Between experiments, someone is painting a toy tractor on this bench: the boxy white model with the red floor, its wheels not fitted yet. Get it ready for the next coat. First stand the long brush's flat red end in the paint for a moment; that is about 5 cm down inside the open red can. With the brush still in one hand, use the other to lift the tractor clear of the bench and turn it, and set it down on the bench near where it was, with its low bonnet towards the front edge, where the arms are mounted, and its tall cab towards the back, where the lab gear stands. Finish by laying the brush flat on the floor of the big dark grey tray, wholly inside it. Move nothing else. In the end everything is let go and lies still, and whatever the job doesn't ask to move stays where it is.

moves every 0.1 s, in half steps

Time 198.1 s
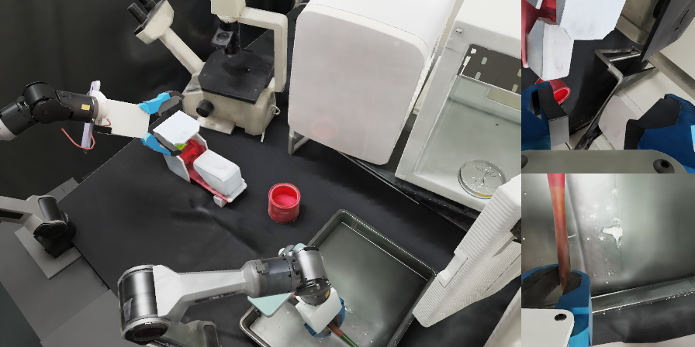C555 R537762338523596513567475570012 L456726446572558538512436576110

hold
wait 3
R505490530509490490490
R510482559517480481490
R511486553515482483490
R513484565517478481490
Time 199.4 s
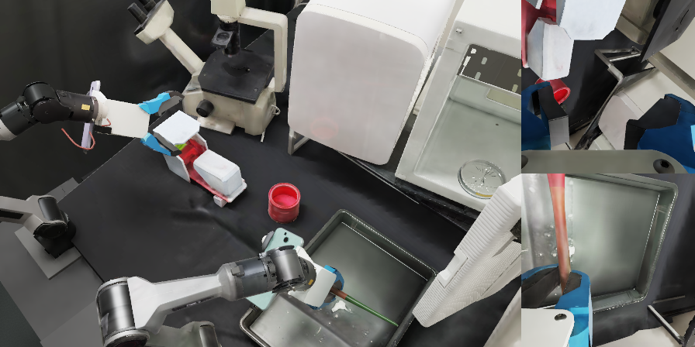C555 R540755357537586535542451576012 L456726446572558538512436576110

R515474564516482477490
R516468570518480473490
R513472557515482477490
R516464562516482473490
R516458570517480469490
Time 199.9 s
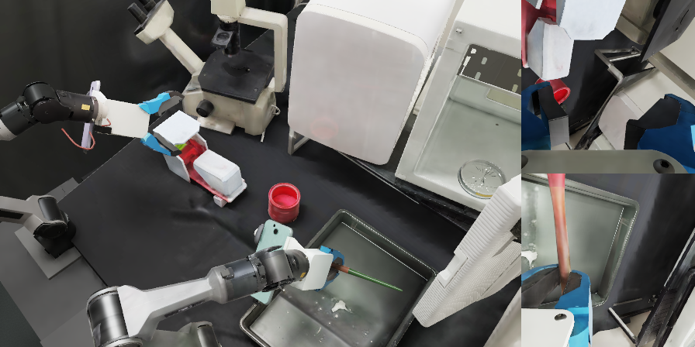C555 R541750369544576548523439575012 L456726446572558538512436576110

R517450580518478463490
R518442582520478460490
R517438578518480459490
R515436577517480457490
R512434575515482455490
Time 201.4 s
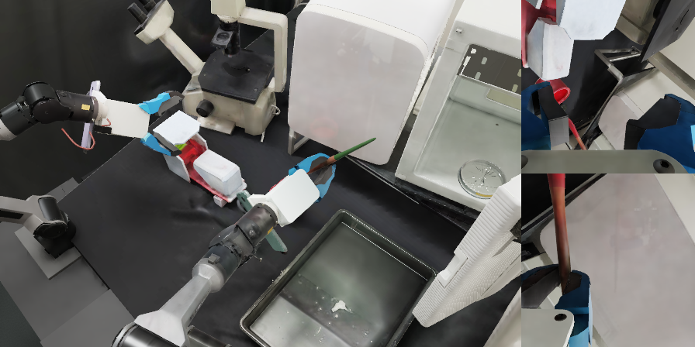C555 R536717414557517581436447556012 L456726446572558538512436576110

R478474540488502451490
R472480537484504452490
R467484534480506455490
R466488528479508459490
R471488521480510463490
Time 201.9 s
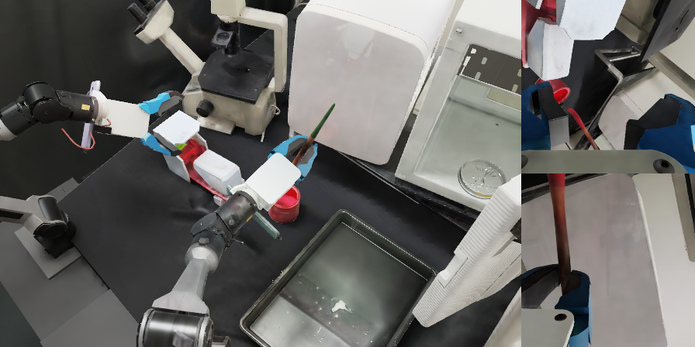C555 R527714423558509581423472558012 L456726446572558538512436576110

R478488516483510468490
R495492505488510478490
R496494503489508484490
R494496503490508486490
R492496503490508486490
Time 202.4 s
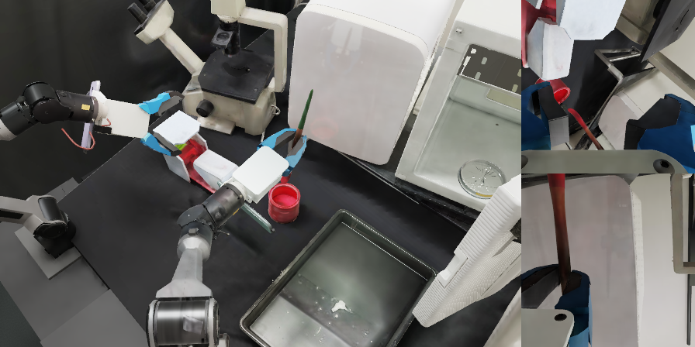C555 R521712427561508579421489561012 L456726446572558538512436576110

R494498501490508486490
R498498500490508487490
R498498500490508487490
R496498503490508487490
R500500500492506489490
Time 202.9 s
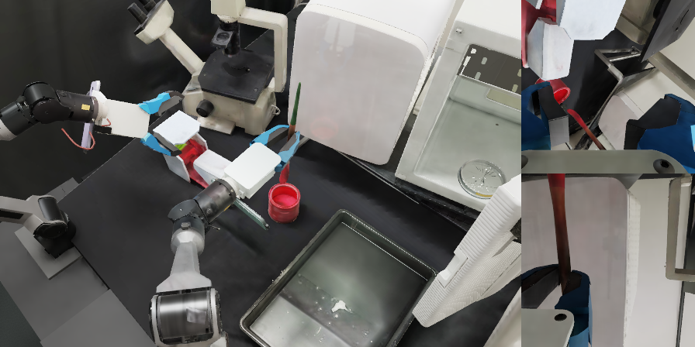C555 R518711428562508578422498562012 L456726446572558538512436576110

R506500497494506491490
R509502494497506494490
R509502494497506494490
R509502494497506494490
R509502494497504496490
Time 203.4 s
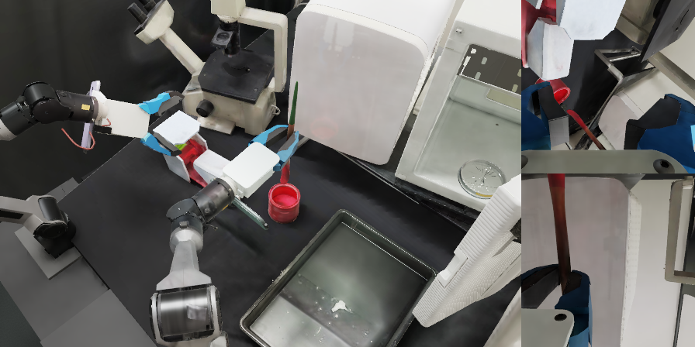C555 R518711428563508577423500563012 L456726446572558538512436576110

R510502496
R506500497
hold
R502530498
R502560498
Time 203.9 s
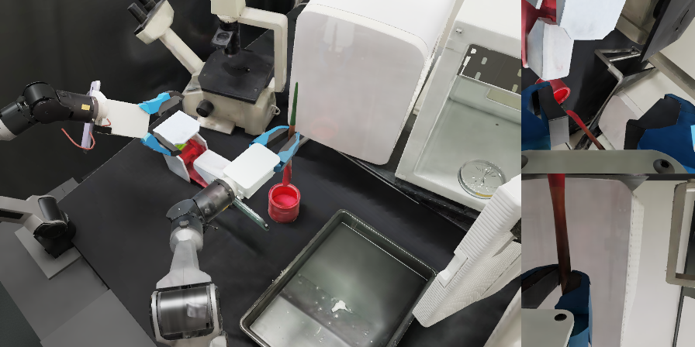C555 R518713428564508576423502564012 L456726446572558538512436576110

R500562498
R496568499
R496564499
R498558498
R496552499
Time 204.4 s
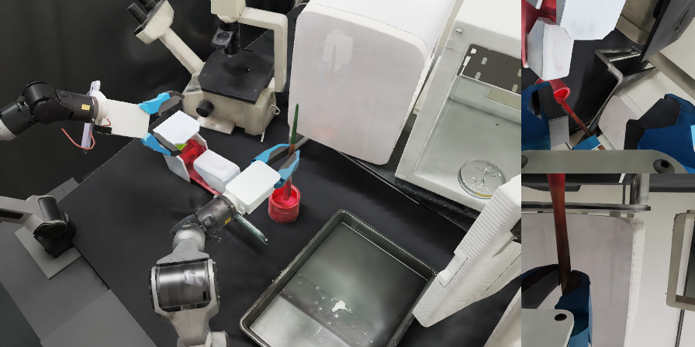C555 R519727427565509576424502565012 L456726446572558538512436576110

R496542499
R496536499
R496530499
R496526499
R495522497
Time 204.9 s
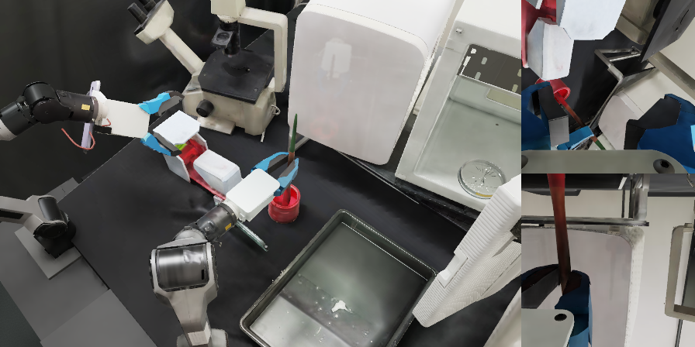C555 R519734427565508576424502565012 L456726446572558538512436576110

R495520497
R495518497
R495512497
R497508496
R498508498
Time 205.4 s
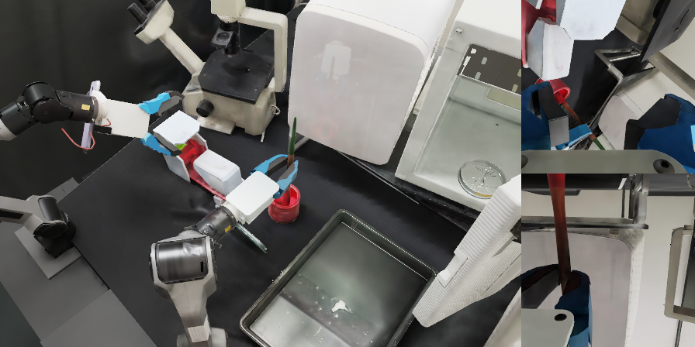C555 R519735427565507576424502565012 L456726446572558538512436576110

R498510498
R498508498
R497510496
R497504496
R498500498
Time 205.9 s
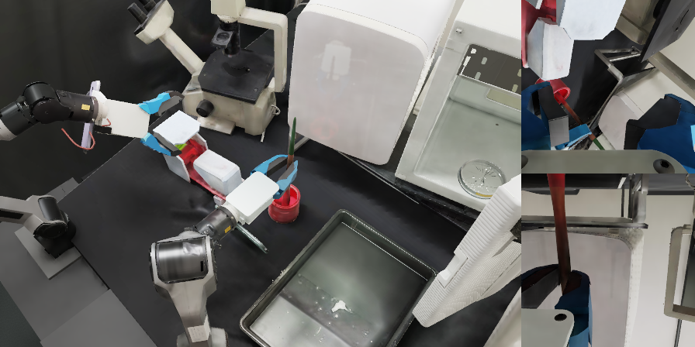C555 R518735427564507576424501565012 L456726446572558538512436576110

hold
hold
hold
hold
hold
hold
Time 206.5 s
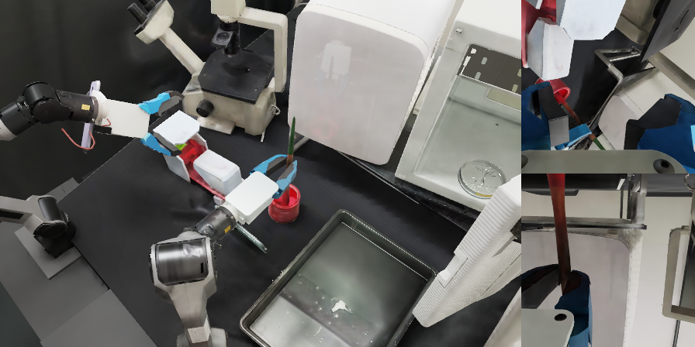C555 R518735427564508576423502564012 L456726446572558538512436576110

hold
hold
hold
R502472500 L507498503487492496500
R504444501 L513496504474484490500
R504420501 L517496505466476487500
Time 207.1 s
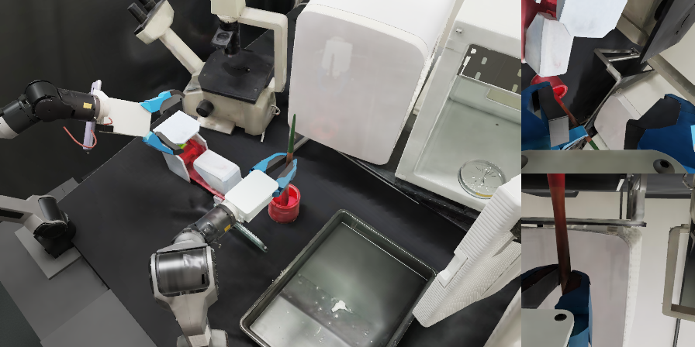C555 R518731427563509577423502563012 L457725446571559538506440580110

R505406503 L519496505459474486500
R507406503 L519496505457472487500
R507408503 L519496503457474487500
R518414497 L517496503457472487500
R529418491504502499490 L517498503457472487500
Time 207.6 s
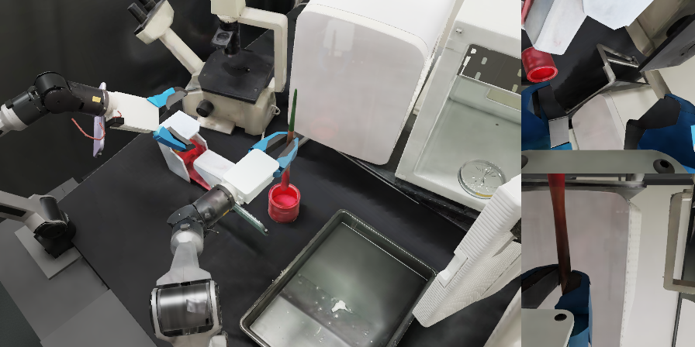C555 R518714427563509577422501563012 L461724448570563535486464592110

R549444480506500501490 L517498503457472487500
R562468470509498503490 L517496505457472487500
R567488463507498505490 L519496503458472489500
R565498461507498507490 L517496505460470488500
R562504457504498510490 L517498505460470488500
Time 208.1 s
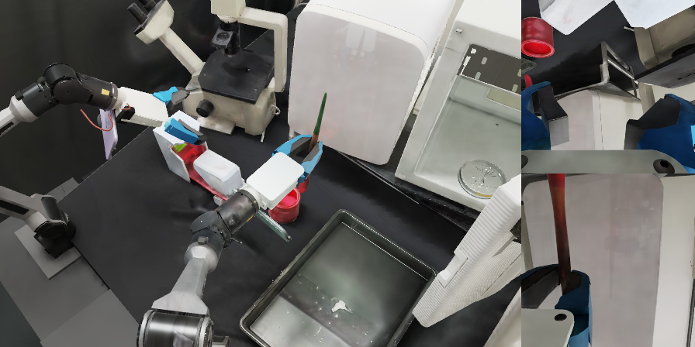C555 R531711420563509577423495563012 L465723449568566531465492593110

R559506454502498512490 L515498506460470488500
R555510450499500516490 L517498503460472488500
R550514449497500521490 L516498501460472488500
R545520450496502525490 L516498501460470488500
R542520448495504529490 L516498501458470489500
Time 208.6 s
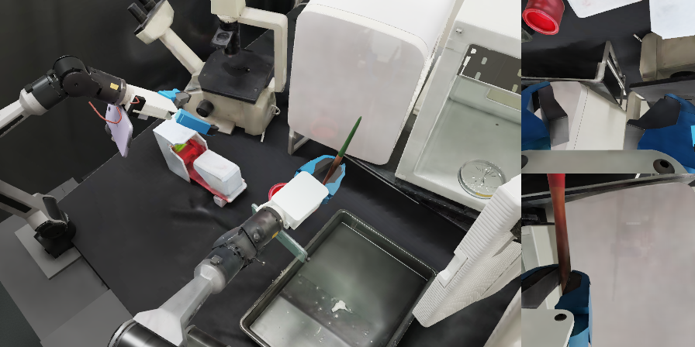C555 R542716409561520577425485564012 L468722451567569528447518583110

R535516452495506529490 L515500504460470488500
R531512452495506529490 L516500501460470488500
R527516453494508527490 L516502501460470490500
R523518454493508530490 L514502502460470490500
R521520454493508530490 L512504500460470490500
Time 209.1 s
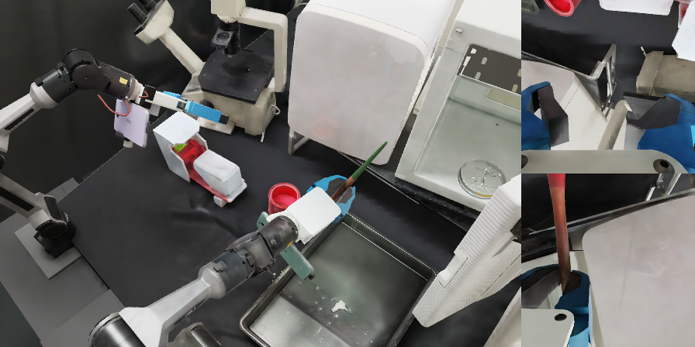C555 R546723400557538572432473568012 L472722452567571523434542562110

R520520452491510530490 L514504498460470490500
R517520453490510528490 L514506498460470490500
R517524453490510528490 L513506496460470492500
R517530453488510528490 L513510494460470492500
R515534453486510529490 L511512494460470492500
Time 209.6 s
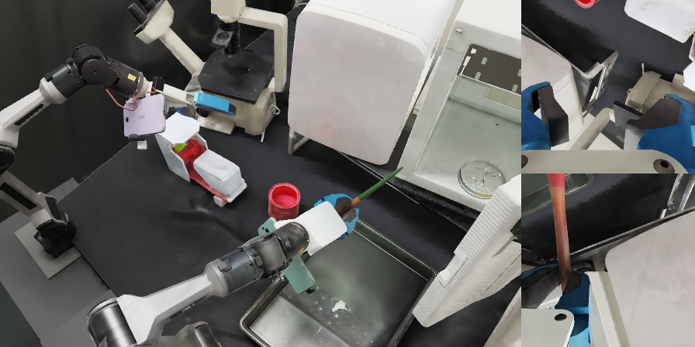C555 R548728390551555566442466574012 L474724452566573519426559532110

R515536453485510531490 L511514490458472493500
R514538451485510531490 L512516486459472495500
R512540451484510529490 L510520484459472495500
R512540451484512529490 L508522485459470497500
R510542452484512529490 L506528485461470498500
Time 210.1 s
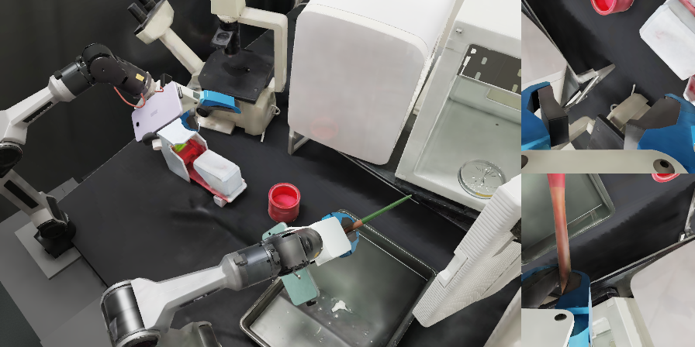C555 R548737381541572556454463581012 L477728450565575513425566499110

R512542449483512529490 L503532483459470499500
R510546452482510527490 L501538480460472501500
R510548452480510528490 L498544476460472503500
R508552452480510526490 L490556477461470506500
R508554452478510526490 L486562478461470508500
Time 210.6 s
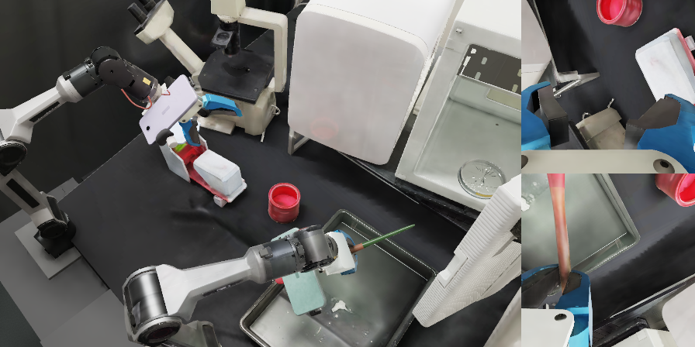C555 R548747373528585544464467587012 L476735447563578507428561466110

R509558454478508526490 L482566477461470510500
R511562456476508524490 L480566477461470510500
R511542468485506517490 L485548482473480508500
R510540472486504512490 L483544485475482508500
R509538478486502510490 L481542485477482508500
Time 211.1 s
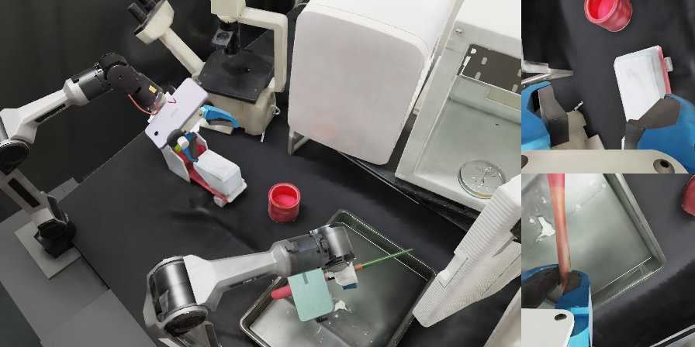C555 R548757366517593532470473592012 L474744444558582502433548443110

R511540478486504510490 L479544485477482508500
R509530482487504508490 L482538489481486507500
R508520489491502506490 L484532490485488507500
R507516493493502505490 L485528492487488506500
R507514493494502503490 L487528492487488506500
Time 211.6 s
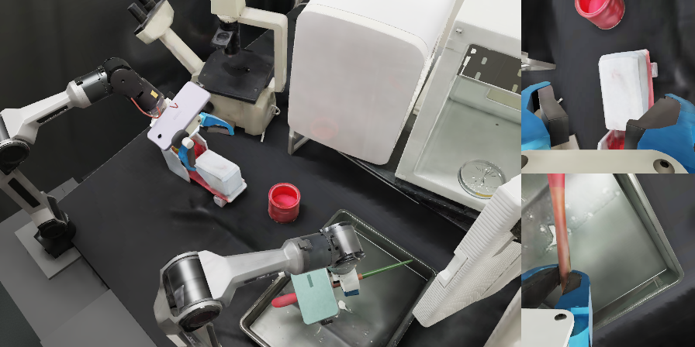C555 R548762364512596526472478593012 L471749442555584499438540433110

R507514493494502503490 L487528492487490506500
R507514493494502503490 L487528492487490506500
R507516493495502505490 L487528492487490506500
R507514493494500503490 L487526492489490506500
R507508493 L489520494490494504500
